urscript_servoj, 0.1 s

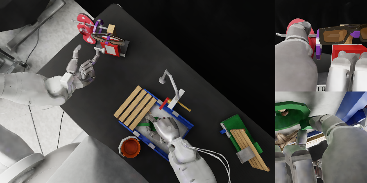R joints 78 -32 -34 83 -95 -30 14, 331 28 46, -22 52 -82, -74 -65 -21, 14, tips -39 -88 192, -36 -108 192, -19 -80 96, 0 -82 92, 20 -87 81. L joints 15 -84 27 110 82 41 19, 378 413 196, 84 31 44, 54 -56 -63, 68, tips -52 63 200, -51 142 200, -17 78 100, 1 80 93, 21 83 84. Camera 261 25 998, 15 14 -98, 68 -73 0
servoj([1.3676, -0.5524, -0.6003, 1.4504, -1.6642, -0.5236, 0.2374]) # right
rq_move(216) # right
set_thumb([-0.039, -0.088, 0.192]) # right
set_index([-0.036, -0.108, 0.192]) # right
set_middle([-0.019, -0.080, 0.096]) # right
set_ring([0.000, -0.082, 0.092]) # right
set_little([0.020, -0.087, 0.081]) # right
servoj([0.2573, -1.4610, 0.4664, 1.9162, 1.4283, 0.7071, 0.3296]) # left
rq_move(73) # left
set_thumb([-0.052, 0.063, 0.200]) # left
set_index([-0.051, 0.142, 0.200]) # left
set_middle([-0.017, 0.078, 0.100]) # left
set_ring([0.001, 0.080, 0.093]) # left
set_little([0.021, 0.083, 0.084]) # left

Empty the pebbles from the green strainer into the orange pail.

servoj([1.3673, -0.5519, -0.6003, 1.4497, -1.6642, -0.5244, 0.2375]) # right
rq_move(255) # right
set_thumb([-0.038, -0.089, 0.191]) # right
set_index([-0.036, -0.107, 0.191]) # right
rq_move(67) # left
